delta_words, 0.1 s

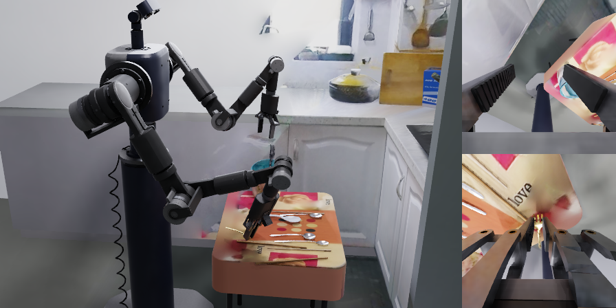R 63 861 1550, -29 90 31, -74 -1 -67, 14. L 155 705 2180, -9 100 2, 57 7 -82, 74. Camera 926, 0 34 94, 100 0 0

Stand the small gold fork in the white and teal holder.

R right 6 up 9 away 16 tipnear 2 ccw 3 tipright 3 close 14 L left 2 down 1 away 1 tipaway 0
